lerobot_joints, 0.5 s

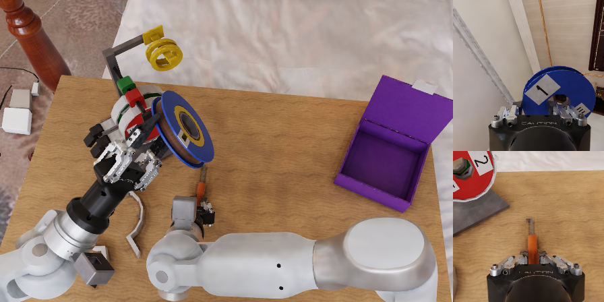R joints 21 83 -84 95 125 17 72, 538 86 110, 71 3 -71, 5 -100 0, 17. L joints -1 -14 55 -128 10 8 -45, 476 104 528, 68 -54 49, 26 -44 -86, 43. Camera 154 -41 1076, 47 8 -88, 16 -99 0
{"right_j1.pos": 21.1, "right_j2.pos": 83.1, "right_j3.pos": -83.8, "right_j4.pos": 94.6, "right_j5.pos": 125.2, "right_j6.pos": 16.6, "right_j7.pos": 72.1, "right_grip.pos": 16, "left_j1.pos": -0.5, "left_j2.pos": -14.0, "left_j3.pos": 54.6, "left_j4.pos": -128.1, "left_j5.pos": 10.3, "left_j6.pos": 8.2, "left_j7.pos": -45.4, "left_grip.pos": 42}

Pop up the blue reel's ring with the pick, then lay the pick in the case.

{"right_j1.pos": 30.5, "right_j2.pos": 75.7, "right_j3.pos": -83.8, "right_j4.pos": 105.0, "right_j5.pos": 121.5, "right_j6.pos": -2.1, "right_j7.pos": 66.7, "right_grip.pos": 0, "left_j1.pos": -0.5, "left_j2.pos": -14.0, "left_j3.pos": 54.6, "left_j4.pos": -128.1, "left_j5.pos": 10.3, "left_j6.pos": 8.2, "left_j7.pos": -45.4, "left_grip.pos": 0}
